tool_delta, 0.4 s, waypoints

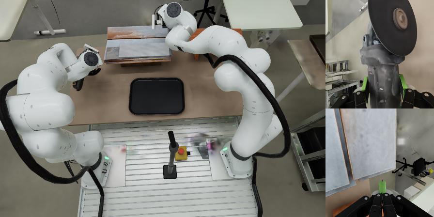R 42 892 978, 0 82 57, -1 -57 82, 0. L -522 964 722, -51 76 41, 82 57 -4, 61. Camera 1069, -1 91 42, 100 2 0

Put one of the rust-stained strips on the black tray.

R500500500500500500499 L483513521505501493460
